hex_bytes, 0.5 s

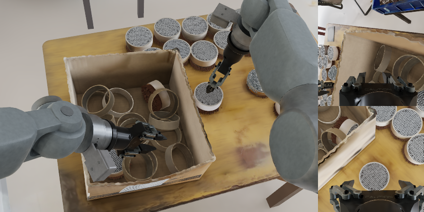R 203 750 541, -14 99 8, 49 0 87, 101. L 40 723 328, 64 72 26, -62 69 -38, 40. Camera 870, 5 86 51, 100 -6 0

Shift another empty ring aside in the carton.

8008008008008008000006DF74B7D591A6184269B2
